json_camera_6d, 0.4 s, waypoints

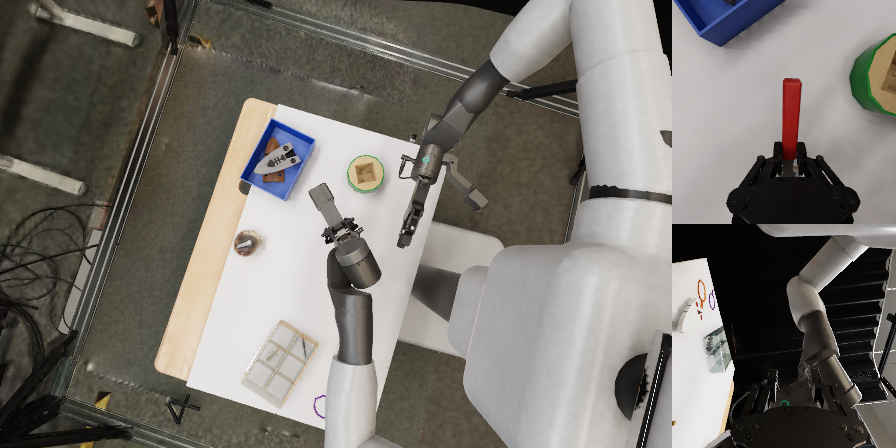R 141 35 682, -35 92 -17, 0 -18 -98, 35. L -1 0 850, -16 -27 95, 88 -47 2, 16. Camera 927, -1 -6 -100
{"right": {"position": [0.141, 0.035, 0.682], "rotation": [0.938, 0.341, -0.058, 0.004, -0.178, -0.984], "gripper": 0.035}, "left": {"position": [-0.001, 0.000, 0.850], "rotation": [-0.437, -0.841, -0.319, 0.884, -0.466, 0.017], "gripper": 0.016}}

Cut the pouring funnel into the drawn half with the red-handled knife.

{"right": {"position": [0.141, 0.035, 0.682], "rotation": [0.938, 0.342, -0.057, 0.005, -0.178, -0.984], "gripper": 0.036}, "left": {"position": [-0.003, 0.000, 0.862], "rotation": [-0.442, -0.843, -0.306, 0.884, -0.468, 0.014], "gripper": 0.000}}
